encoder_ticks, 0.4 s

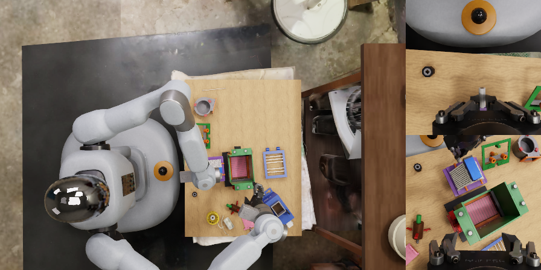R joints 54 60 -95 74 36 32 -69, 545 -97 265, -5 32 -95, 47 84 26, 70. L joints -54 -80 101 -105 -15 -12 51, 364 -9 97, -2 1 -100, 3 100 1, 11. Camera 343 132 1992, 2 1 -100, 99 -12 2
2660,2728,971,2893,2459,2411,1263,70,1437,1136,3196,852,1876,1908,2630,11

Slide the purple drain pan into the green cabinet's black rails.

2660,2728,971,2893,2459,2411,1263,70,1479,1159,3153,876,1903,1910,2677,0
